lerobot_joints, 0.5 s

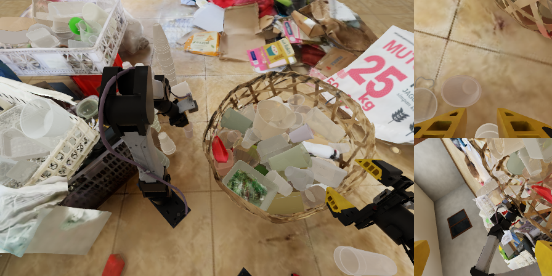R joints -13 76 63 -42 -67 64, 313 -132 466, 41 86 -31, -52 -5 -85, 87. L joints 47 105 55 -29 29 73, 286 412 206, 46 -20 -86, -47 -88 -5, 23. Camera 0 0 860, 37 36 -86, 70 -72 0
{"right_j1.pos": -12.8, "right_j2.pos": 75.8, "right_j3.pos": 63.3, "right_j4.pos": -42.3, "right_j5.pos": -67.4, "right_j6.pos": 63.8, "right_grip.pos": 93, "left_j1.pos": 46.6, "left_j2.pos": 105.3, "left_j3.pos": 55.3, "left_j4.pos": -29.1, "left_j5.pos": 28.7, "left_j6.pos": 72.7, "left_grip.pos": 25}

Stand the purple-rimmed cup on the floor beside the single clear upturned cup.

{"right_j1.pos": -12.8, "right_j2.pos": 75.8, "right_j3.pos": 63.3, "right_j4.pos": -42.3, "right_j5.pos": -67.4, "right_j6.pos": 63.8, "right_grip.pos": 93, "left_j1.pos": 47.2, "left_j2.pos": 104.2, "left_j3.pos": 56.5, "left_j4.pos": -29.6, "left_j5.pos": 29.3, "left_j6.pos": 73.6, "left_grip.pos": 25}
